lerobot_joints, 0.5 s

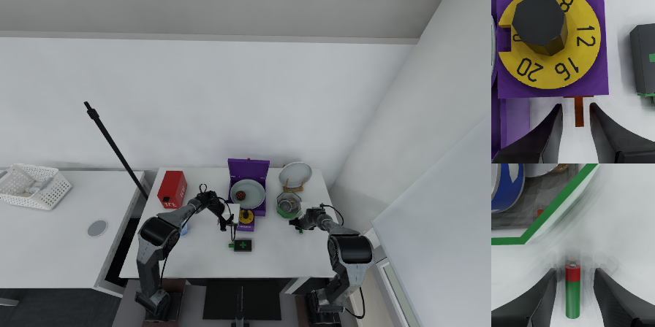R joints 2 99 -45 1 26 1, 315 -289 18, 24 -1 -97, -3 -100 0, 35. L joints -26 111 -71 -35 48 89, 320 48 45, 0 -41 -91, -100 4 -2, 25. Camera -96 -5 934, 66 -1 -75, 1 -100 2
{"right_j1.pos": 1.9, "right_j2.pos": 99.2, "right_j3.pos": -45.1, "right_j4.pos": 1.2, "right_j5.pos": 26.4, "right_j6.pos": 1.3, "right_grip.pos": 39, "left_j1.pos": -26.3, "left_j2.pos": 111.3, "left_j3.pos": -70.9, "left_j4.pos": -35.1, "left_j5.pos": 47.7, "left_j6.pos": 88.9, "left_grip.pos": 28}

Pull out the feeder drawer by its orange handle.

{"right_j1.pos": 1.9, "right_j2.pos": 99.4, "right_j3.pos": -45.4, "right_j4.pos": 2.3, "right_j5.pos": 26.5, "right_j6.pos": 0.5, "right_grip.pos": 35, "left_j1.pos": -26.5, "left_j2.pos": 112.0, "left_j3.pos": -70.3, "left_j4.pos": -35.3, "left_j5.pos": 47.2, "left_j6.pos": 89.4, "left_grip.pos": 30}
